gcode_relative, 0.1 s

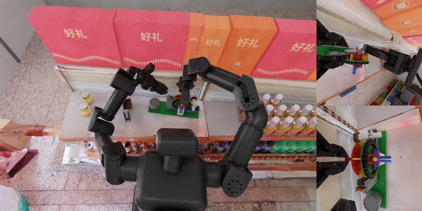R 527 -69 161, 31 -2 -95, 6 100 0, 9. L 508 44 175, 2 -82 -58, -100 -2 0, 19. Camera -167 46 1088, 53 3 -85, 8 -100 1

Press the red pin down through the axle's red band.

T1 G91 G1 X-0.1 Y-0.3 Z-0.6 A0.0 B0.0 C0.0 S0.0
T2 G91 G1 X0.0 Y0.0 Z0.0 A0.0 B0.0 C0.0 S20.1
